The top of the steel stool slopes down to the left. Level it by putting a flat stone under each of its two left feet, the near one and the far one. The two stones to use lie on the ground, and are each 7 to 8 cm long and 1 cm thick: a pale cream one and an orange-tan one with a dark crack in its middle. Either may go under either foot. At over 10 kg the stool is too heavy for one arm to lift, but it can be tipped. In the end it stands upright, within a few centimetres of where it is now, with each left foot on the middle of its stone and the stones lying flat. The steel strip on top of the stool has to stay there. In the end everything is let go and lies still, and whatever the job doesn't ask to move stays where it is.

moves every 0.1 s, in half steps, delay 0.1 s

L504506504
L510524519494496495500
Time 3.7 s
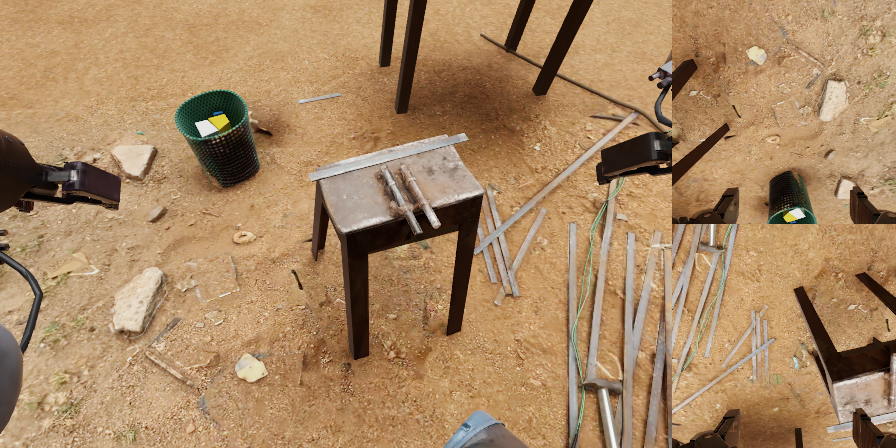C554 R589588330498587549400499498088 L429591322497589545400498497088

L522554542489492491500
L537592566483486486500
L547636589476480479500
L558680604468474475500
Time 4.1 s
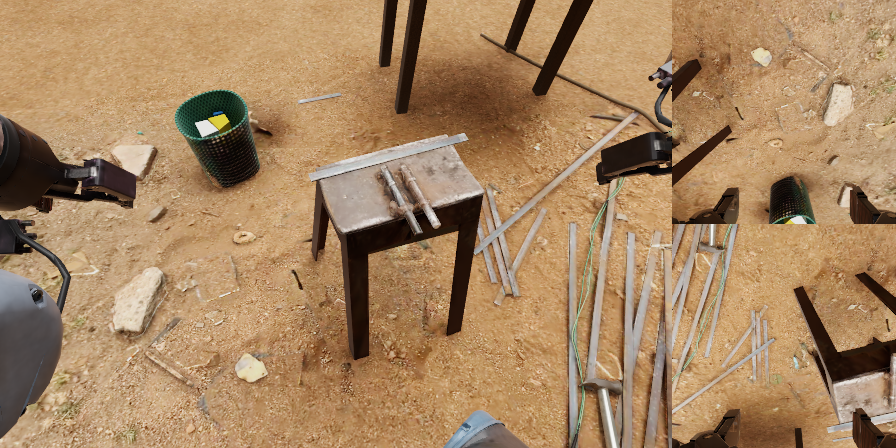C554 R589588330498587549400499498088 L432596327499591541400501494088

L563722611461466470500
L550684585468472477500
L548714577464468474500
L545744567460462474500
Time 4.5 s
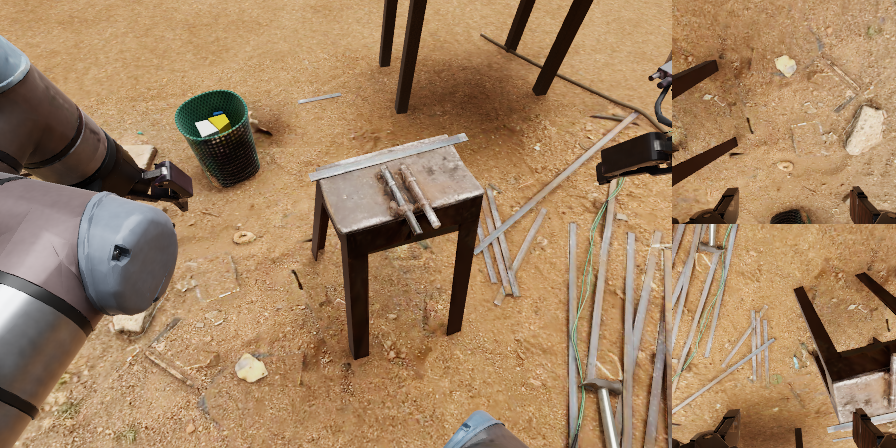C554 R589588330498587549400499498088 L439622340505596527403511480088

L535700548468470479500
L536736538462462476500
L534766520456458473500
L527716509464464478500
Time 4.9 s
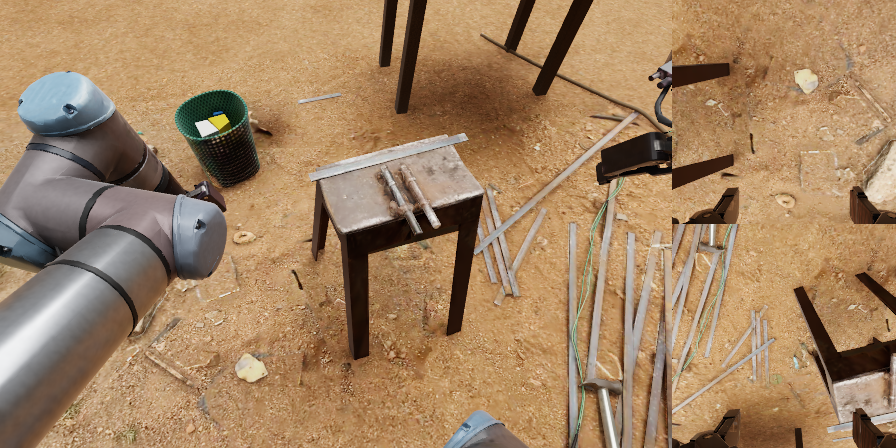C554 R589588330498587549400499498088 L443646346511598515407516466088

L527746491458458476500
L524762466454454475500
L518710466462464480500
L518728446458458480500
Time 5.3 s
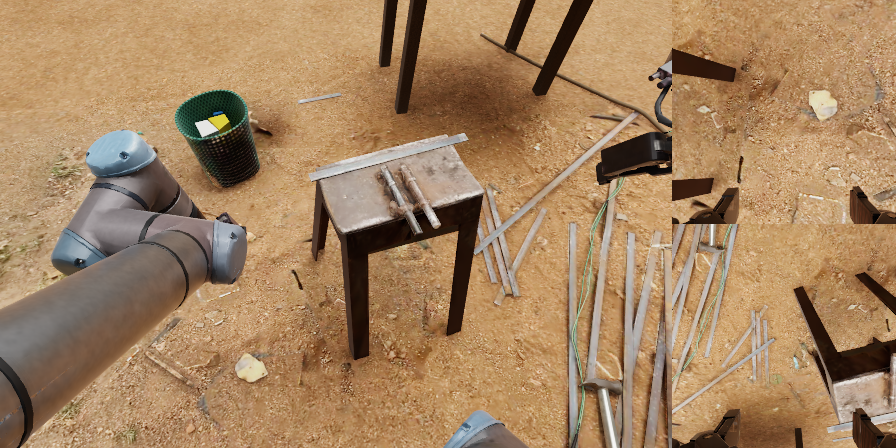C554 R589588330498587549400499498088 L447676346520598500416517448088

L518730423454456479500
L518738403452452479500
L515686417462462482500
L514674407461462484500
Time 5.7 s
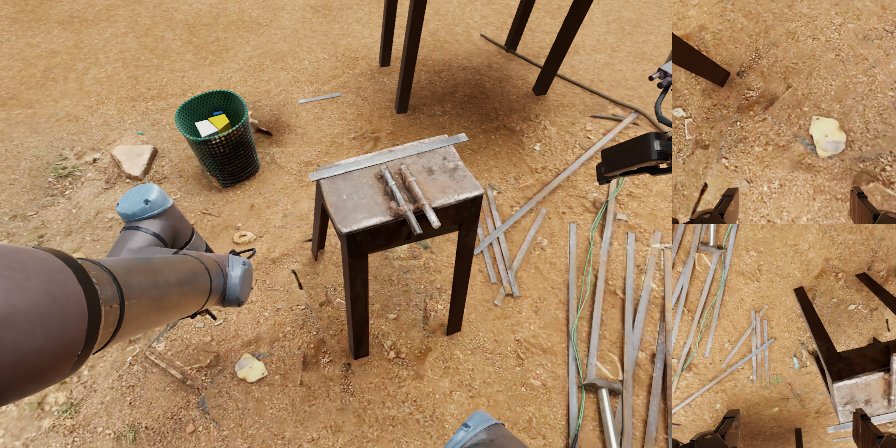C554 R589588330498587549400499498088 L449703338529595487428513431088

L512654403463464486500
L512642401465464486500
L511622409469468489500
L509590429477476492500
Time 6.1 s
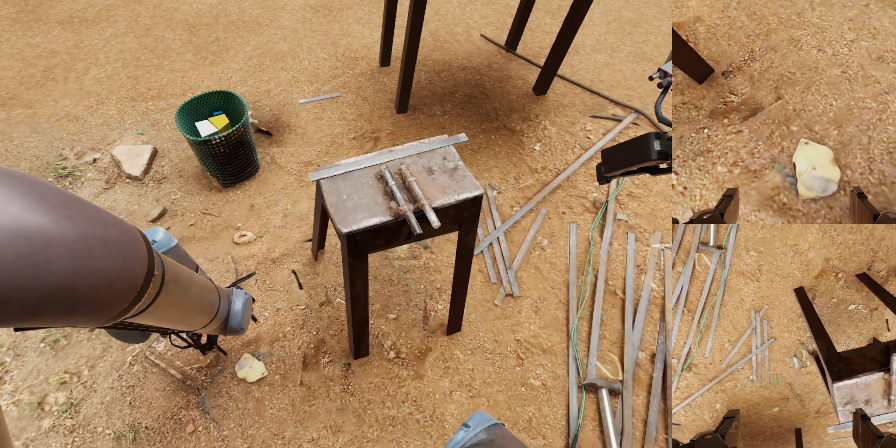C554 R589588330498587549400499498088 L450723327538590478440505420088

L507558452484484494500
L503532472490492497500
L501516486494496497500
L501508492
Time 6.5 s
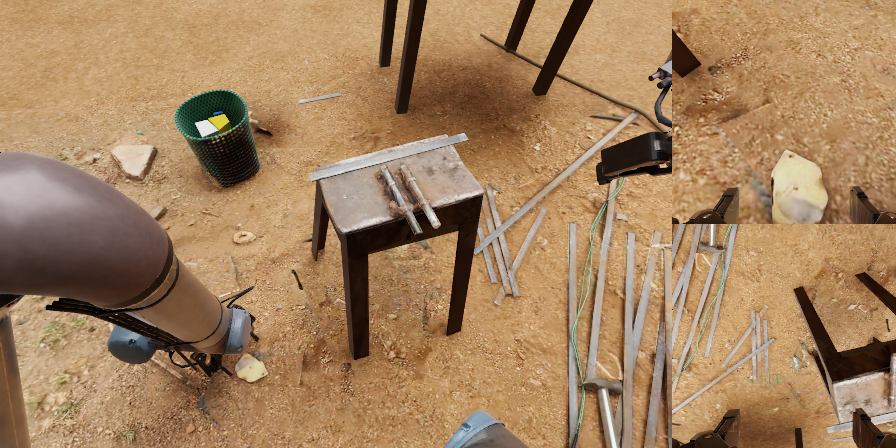C554 R589588330498587549400499498088 L451732319542587474447500415088

L500504496
hold
hold
hold
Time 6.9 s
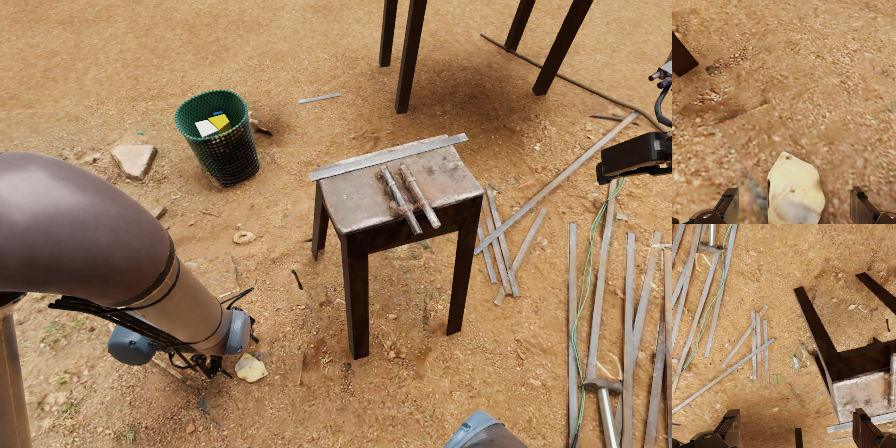C554 R589588330498587549400499498088 L451732319543586473447500415088

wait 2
L504508496496498496493
L511518491491496493493
L514528485487494489493
L518534482483492486490
L514530485487494489500
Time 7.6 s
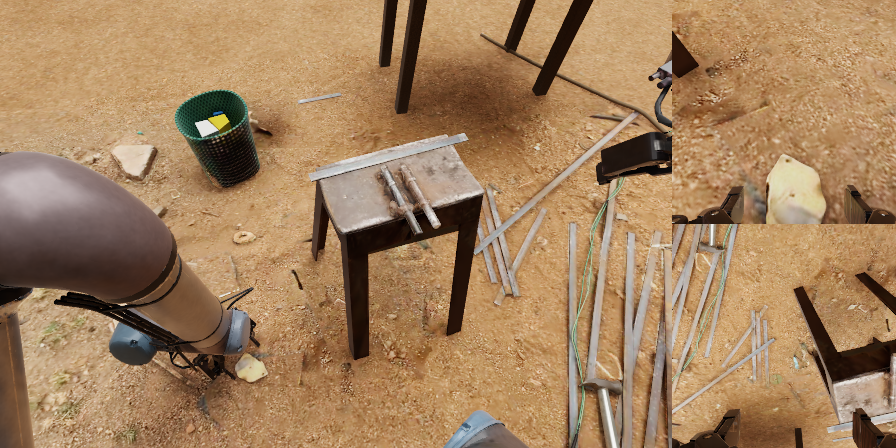C554 R589588330498587549400499498088 L452734318546584471449499414081

L513530487489494489500
L511528489491496491500
L509530491493496491500
L507530493493498493500
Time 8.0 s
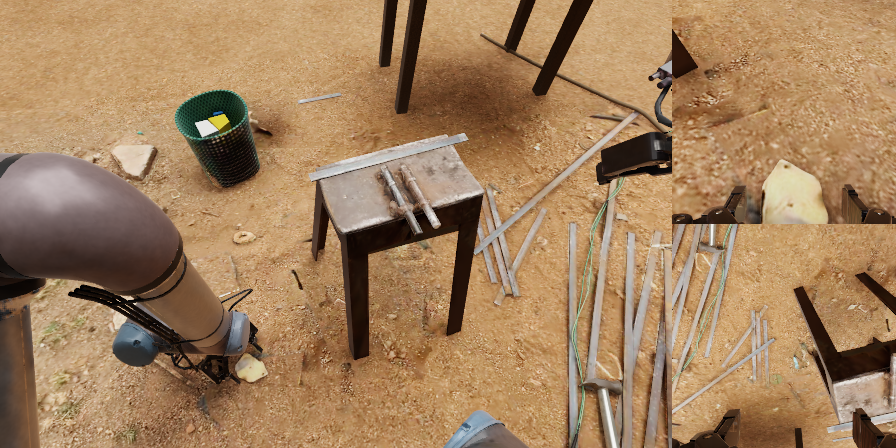C554 R589588330498587549400499498088 L454738316551580468451496413078

L505522494494498495500
L502516496
L500508498498500500460
L500504498500500500460
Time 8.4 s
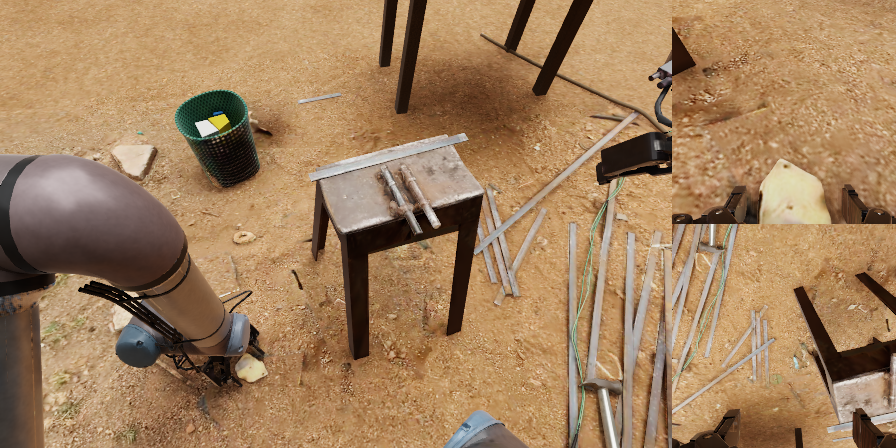C554 R589588330498587549400499498088 L455741316553578467451496413078

L500502500500500500460
hold
L500500500500500500460
L496496498500500500460
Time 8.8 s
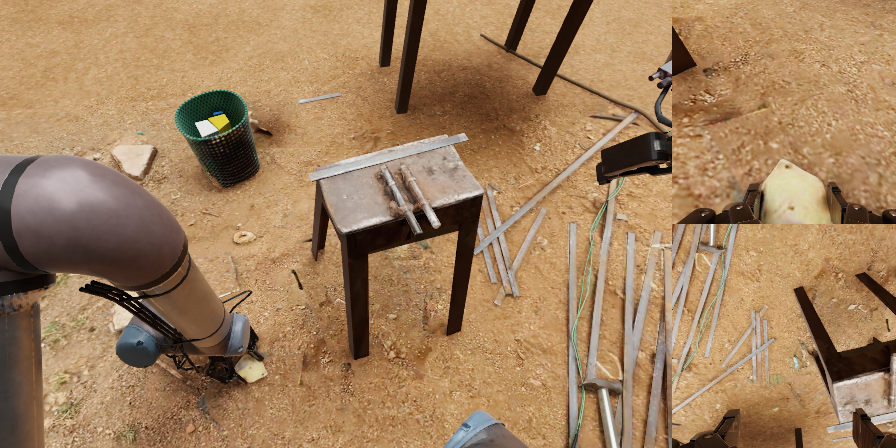C554 R589588330498587549400499498088 L455741316553578467452495413057

L496496500500500500460
L496496500500500500460
hold
hold
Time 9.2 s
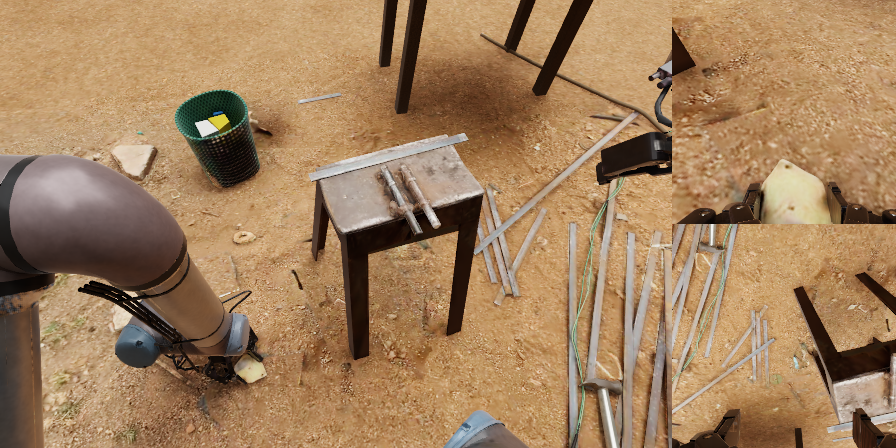C554 R589588330498587549400499498088 L455741315553578466452495413057

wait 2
L500490500
L500480500
L509468507500494500490
L518462516500490500490
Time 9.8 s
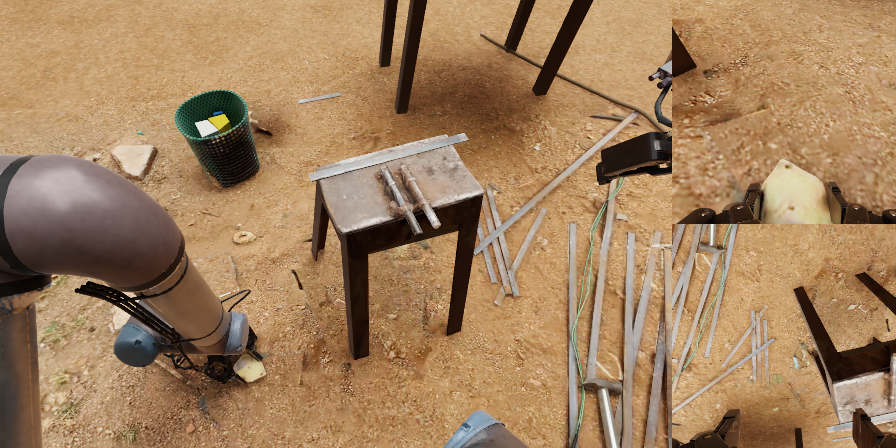C554 R589588330498587549400499498088 L454739316553578467452496413057

L531454527500476500490
L543450537500464500490
L550446545500454500490
L553444550500448500490
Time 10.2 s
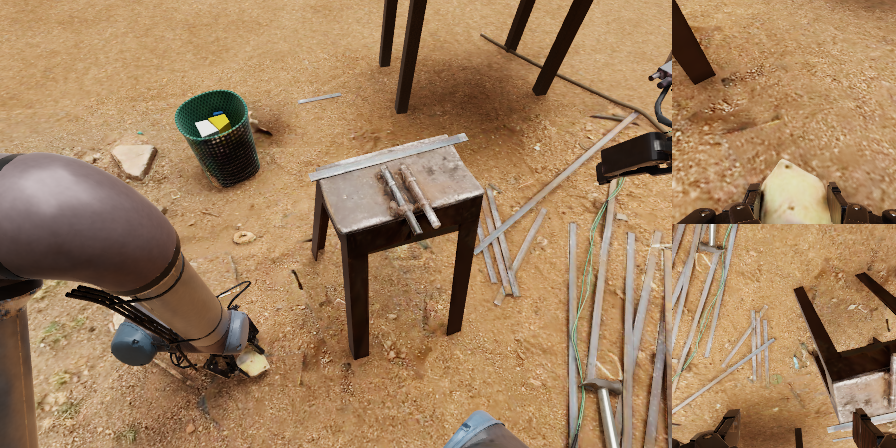C554 R589588330498587549400499498088 L457734318555578471459495409057

L557442552500444500490
L557442552500444500490
L557442552500442500490
L555442550500444498490
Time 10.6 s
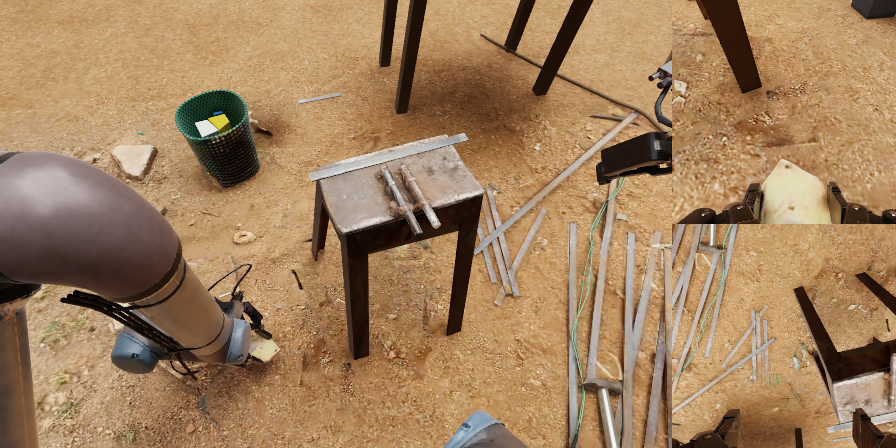C554 R589588330498587549400499498088 L464727325560579485481495402057

L550448545500450498490
L542452538500456498490
L530466525500468498490
L520478516500480500490
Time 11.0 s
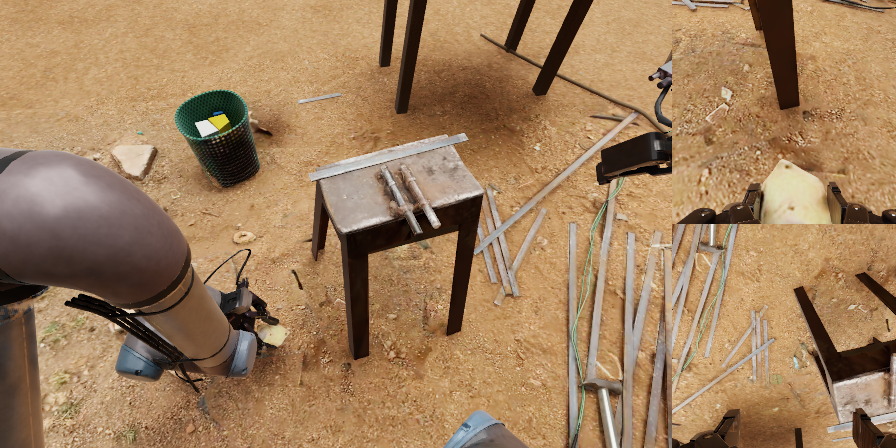C554 R589588330498587549400499498088 L469721330562579498502496400057

L511488509500488500490
L506494505
L504498502
hold
